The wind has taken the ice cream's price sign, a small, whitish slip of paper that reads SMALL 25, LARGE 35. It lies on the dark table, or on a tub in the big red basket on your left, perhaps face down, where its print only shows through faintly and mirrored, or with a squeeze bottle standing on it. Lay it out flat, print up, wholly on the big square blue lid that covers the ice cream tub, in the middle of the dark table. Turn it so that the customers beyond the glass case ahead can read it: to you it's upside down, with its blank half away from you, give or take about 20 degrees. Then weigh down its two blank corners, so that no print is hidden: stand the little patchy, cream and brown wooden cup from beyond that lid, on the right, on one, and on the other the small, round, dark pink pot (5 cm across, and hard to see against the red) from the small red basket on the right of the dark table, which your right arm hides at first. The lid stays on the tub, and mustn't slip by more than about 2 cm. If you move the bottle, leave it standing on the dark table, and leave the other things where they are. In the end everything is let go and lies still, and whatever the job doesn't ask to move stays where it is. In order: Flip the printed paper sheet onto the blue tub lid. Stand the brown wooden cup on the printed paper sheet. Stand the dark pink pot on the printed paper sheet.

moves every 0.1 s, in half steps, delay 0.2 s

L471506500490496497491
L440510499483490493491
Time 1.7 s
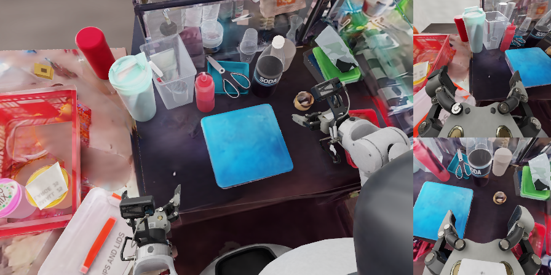C569 R576690347467558574591498542121e622685233 L466684288485528595599500515121e477657148

L453498503492492498494
L453498503490492497487
L437510500483490493487
L429502502485490495492
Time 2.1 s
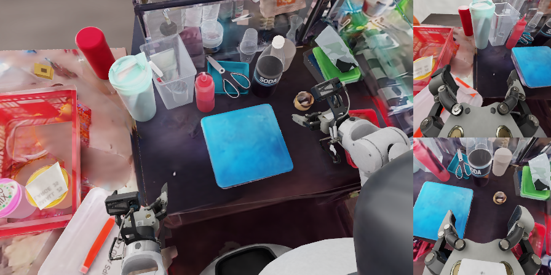C569 R576690347467558574591498542121e622685233 L458686288482537591598497520110e475659150

L427506501483488495486
L424506503481488494488
L428504504483490495493
L426504503485488495486
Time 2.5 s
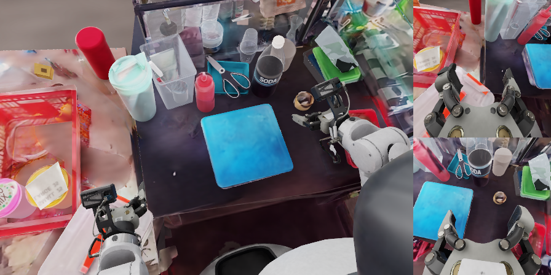C569 R576690347467558574591498542121e622685233 L445689287478550583596495528092e469661155

L425506501483488493487
L429506502483488493492
L426504503483488495486
L426506503481488494487
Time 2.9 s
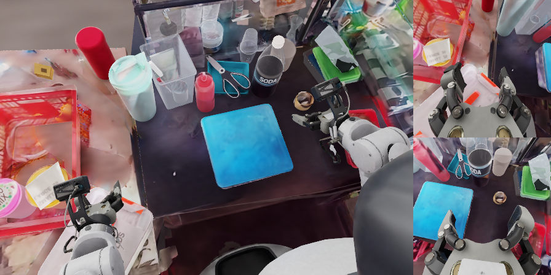C569 R576690347467558574591498542121e622685233 L430691287475562574593494537076e461662163

L427504501483488495492
L429504502483490493486
L425506501481488492487
L426504503483488495493
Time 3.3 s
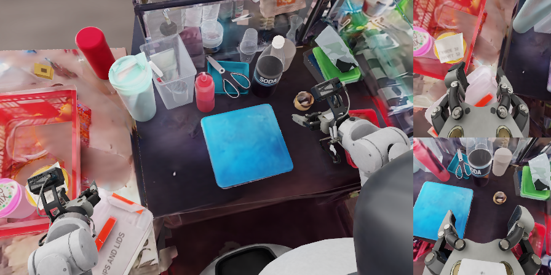C569 R576690347467558574591498542121e622685233 L416694287473573562589495545061e452661171

L430508502483488493487
L429510502481488492487
L430510502481488492492
L432514503483488493494e455462545
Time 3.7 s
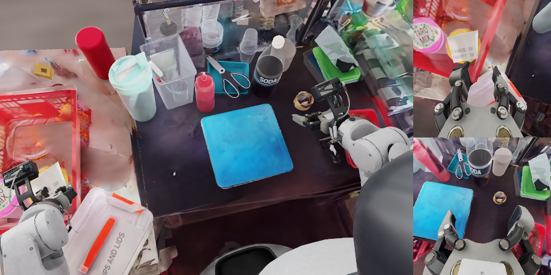C569 R576690347467558574591498542121e622685233 L402696286473583549585497553043e443658181

L433520501481488492500e457458548
L440516497483490495500
L450518500485492495500
L454522501487492496500
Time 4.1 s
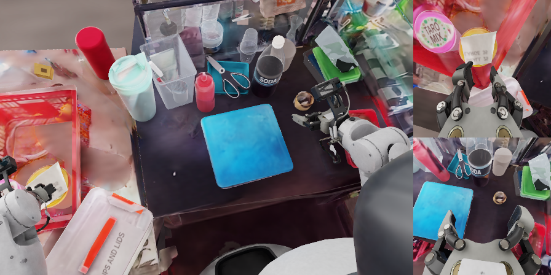C569 R576690347467558574591498542121e622685233 L389700286474590535580500560034e435652191

L458520502489492495500
L470516502491494495500e484476533
L477512501493496496500e484474525
L475508499492496500500
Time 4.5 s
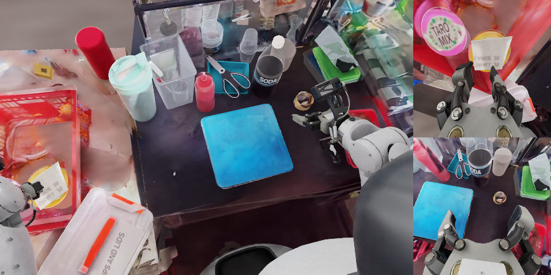C569 R576690347467558574591498542121e622685233 L380704286476594525577503564034e432649200

L481508501494496498500
L487508502
L487508500496498499500
L487508500494498498500e493484517
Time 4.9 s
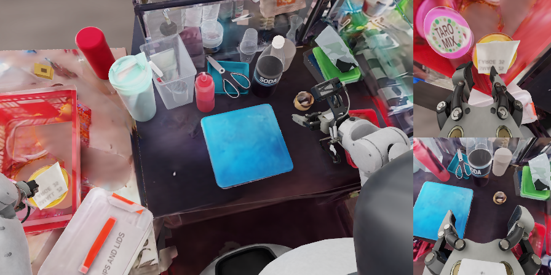C569 R576690347467558574591498542121e622685233 L376706286477595520575505566034e431646204

L489508501495498496500e493482517
L486502498
L494500500
hold
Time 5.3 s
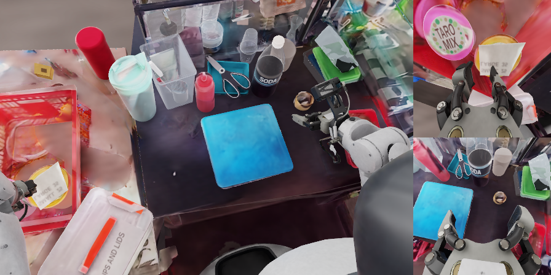C569 R576690347467558574591498542121e622685233 L373708286478596517575506566034e430644208

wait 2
L498506499
L498512499
L500512500
L501514498
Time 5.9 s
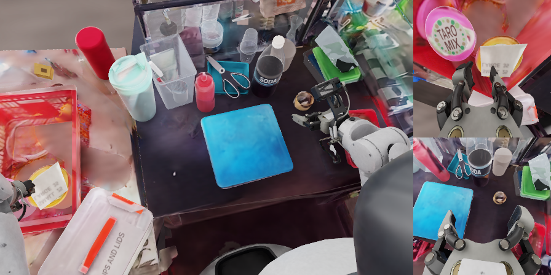C569 R576690347467558574591498542121e622685233 L373709285478596517574506567034e430644208

L499514498
L499514498
L499516496498498499500
L499516498e496492499
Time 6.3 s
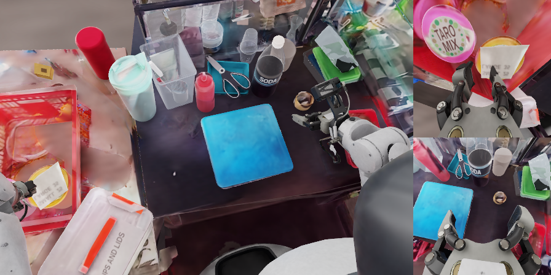C569 R576690347467558574591498542121e622685233 L372711286478596517574505567034e430644209

L498512499e494490498
L493510494
L495512494
L499512498
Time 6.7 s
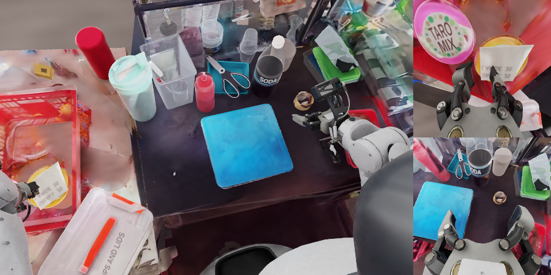C569 R576690347467558574591498542121e622685233 L372714285478596516574506567034e430644209

L501514498
L501516498
L501514498
L501514498
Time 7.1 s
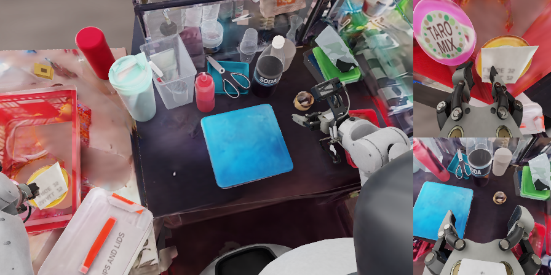C569 R576690347467558574591498542121e622685233 L372716285478596517574506567034e430644210

L501516498
L501514498
L502514499
L500500500
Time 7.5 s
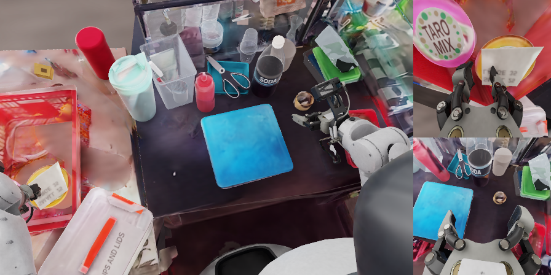C569 R576690347467558574591498542121e622685233 L371719285478596517574506567034e431645210

L500500500
hold
hold
L502502499500500500466
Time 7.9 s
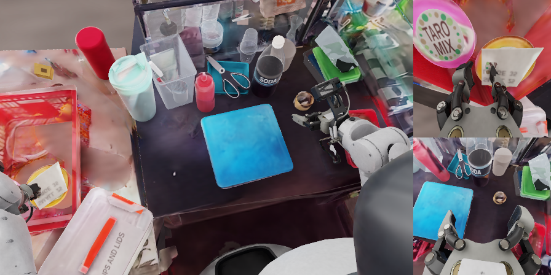C569 R576690347467558574591498542121e622685233 L371719285478596517574506567034e431645211

L502502499500500500466
L501502498500500500480
L498500499500500500493
L498486499500500500493
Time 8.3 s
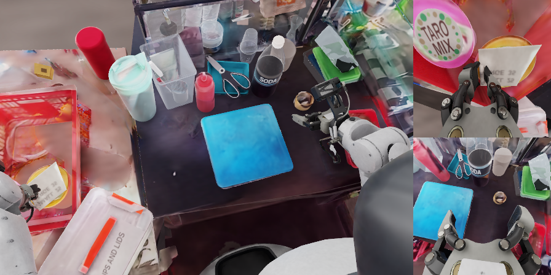C569 R576690347467558574591498542121e622685233 L371719285478596517574506567008e431645211

L500472500502500501493
L498428501
L498396499
L494378505
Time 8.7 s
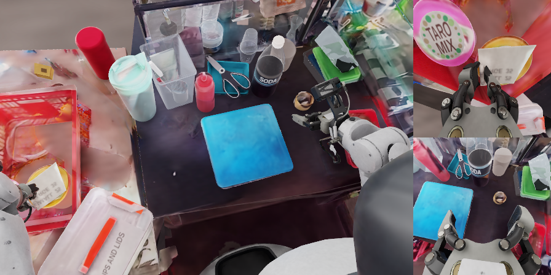C569 R576690347467558574591498542121e622685233 L372715285478596517574505567008e430643209

L496376507
L496424505
L496472505e492480498
Le496488499
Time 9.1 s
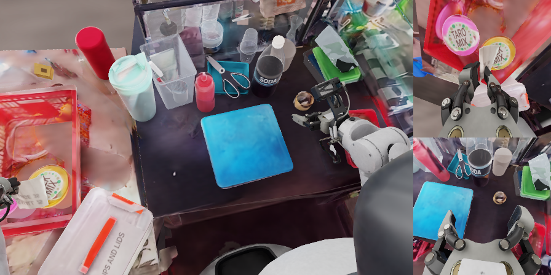C569 R576690347467558574591498542121e622685233 L372693285478596517574505567008e426637206

L496496499
L498496501
L499496502
L499496502
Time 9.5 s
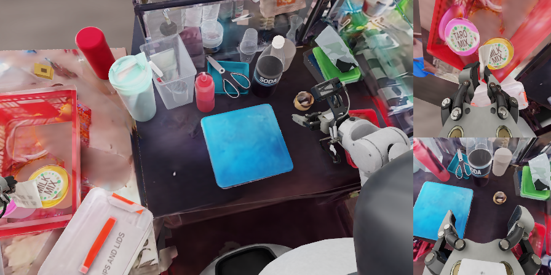C569 R576690347467558574591498542121e622685233 L372692285478596517574505567008e425635206

hold
hold
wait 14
R511516518494502498500 L510472503501502498493
R523532534488502497500 L521444506501506496493
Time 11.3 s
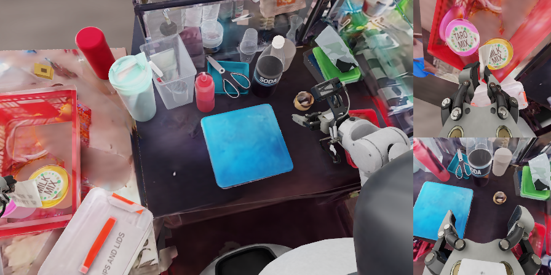C569 R576690347467558574591498542121e622685234 L371692285477596517574505567008e425635206

R532538547487504494500 L535440515503508497493
R535538550487504494500 L549452519503510497493
R532536547489504495500 L553462518501510496493e489468486
R530538546487504494500 L558478517501508496493e490468485
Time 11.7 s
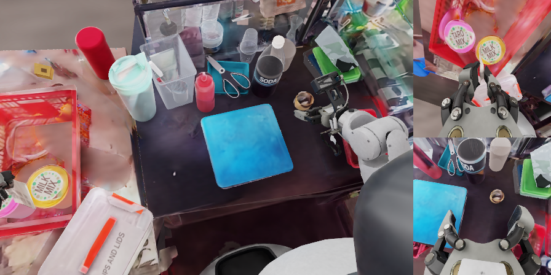C569 R580697354469565570591499541121e622684240 L377682287481596519577503564008e424632205

R527540543487504494500 L560494516501508498493
R526538545487504494500 L570506518501510496493
R517524528490502497500 L543506510501506498493
R509524526492502498480 L543506510501506498493e495484494
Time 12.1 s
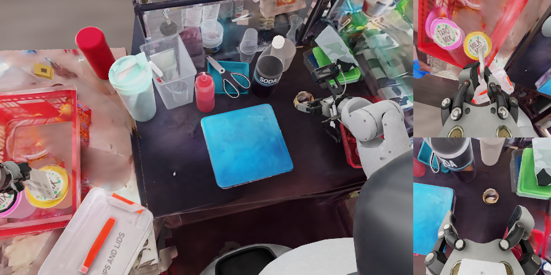C569 R586706363474572564592499539121e621683250 L390678291485596522580499559008e423628203

R507538527491502495480 L558506515501508496493e495482496
R506546529491502495488 L568504518501510498493
R503526520494502498500 L542502512
R502522515494502498484 L546502514501506498493
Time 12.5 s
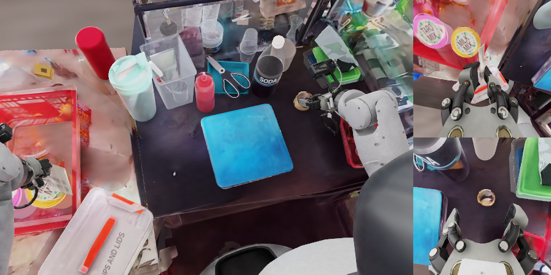C569 R588713368477577559593500537103e620682257 L401679294488597523583497556008e423626202

R499528516495502496484e501492523 L561504518501506496493e498492508
R499536518493502496491e500490527 L575506522502510494493e499490512
R501522511 L540502512501508498493
R500504506 L542502512501506498493
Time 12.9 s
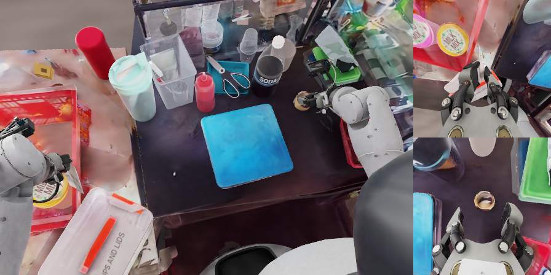C569 R588719371479580556593499536088e620681261 L413680298491597525585494552008e423626203

L561502518501506496493
L575504522501510496493
L545502515501508498493e499490512
L548504514501506496493e498486514
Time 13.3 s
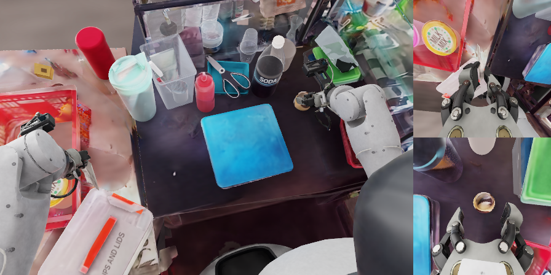C569 R588720373480581555593499536087e619680263 L423680301494596526587492548008e423627205

L554502516501506498493
L571504521501510496493
L548502514501506496493
L546504514501506498493
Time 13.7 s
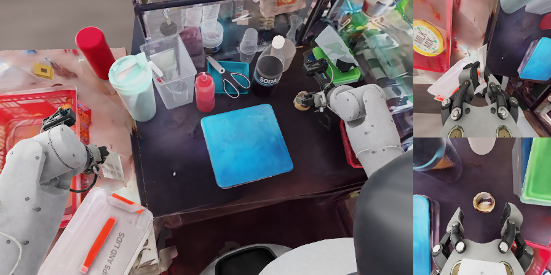C569 R588720373480581555593499536087e619680263 L434681304498596527589490544008e423626209

L559506517503508497493
L577506521504510495493e506498531
L548504514501506498493e500488521
L544502513500508500493
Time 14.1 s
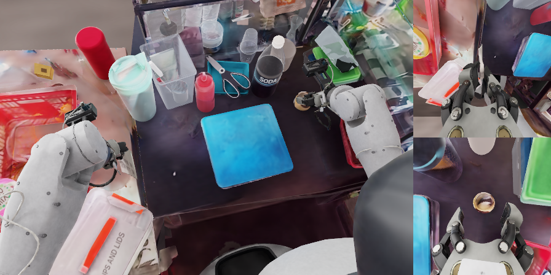C569 R588720373480581555593499536087e619680263 L446682307502596528591487540008e424628213

L559504519501508496493
L575508522502508494493
L547504516501506498493
L546504514501506498493
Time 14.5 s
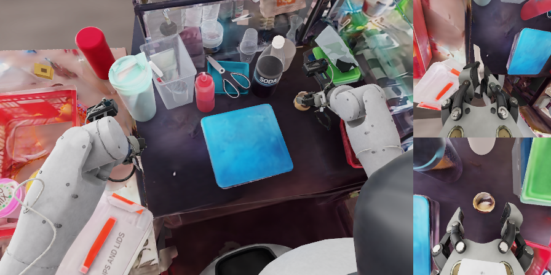C569 R588720373480581555593499536087e619680263 L457683310505596529592485536008e425628218

L559506519503506497493e510498530
L573508521503510497493e514500537
L547504512501508498493
L546504514501506496493
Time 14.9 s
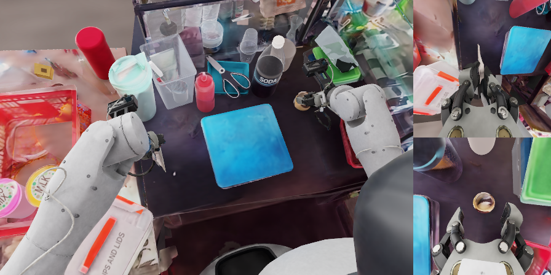C569 R588720373480581555593499536087e619680263 L468684314508595530593482532008e428630224

Re510498503 L559506519501506496493
Re512496503 L573508521501510496493
L546504514502506499493
L544504513501504498493
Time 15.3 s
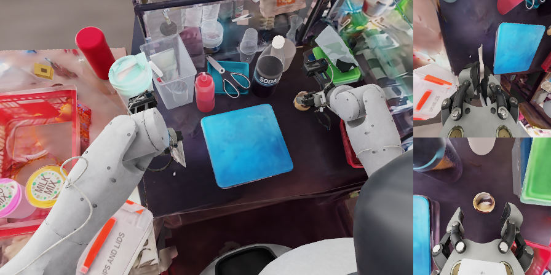C569 R588720373480581555594499535087e620680263 L479685317512595530594480527008e431631230

L559506519501506496493
L573506521502510494493
L544504513501506498493e515498525
L544510513502504499493e518500524
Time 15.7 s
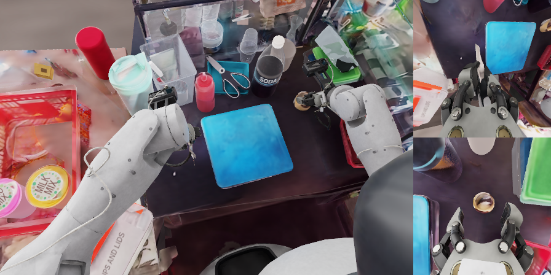C569 R588720373480581555593499536087e621680263 L491686320516594530595477522008e435633236

L557514519503506497493
L563516512499508496493
L559528511
L559538511
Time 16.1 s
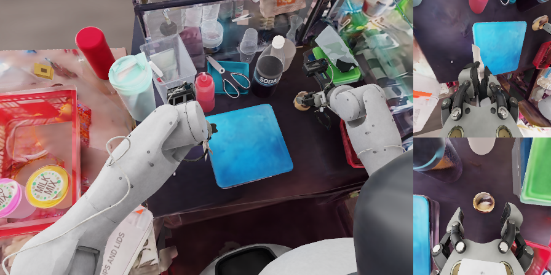C569 R588720373480581555593499536087e621680263 L501687324519593531595475518008e440635242

L543532504
L543530504
L554532509
L547528503
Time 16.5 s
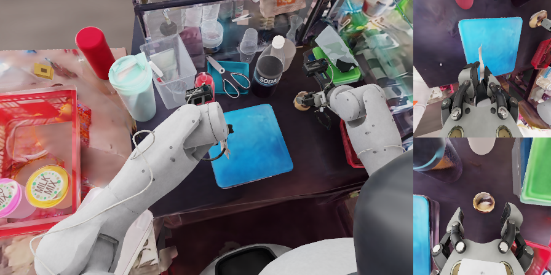C569 R588720373480581555593499536087e621680263 L511693326519593531595475517008e446639247

L544528505e538530511
L554534509e550536515
L550528500
L543530502
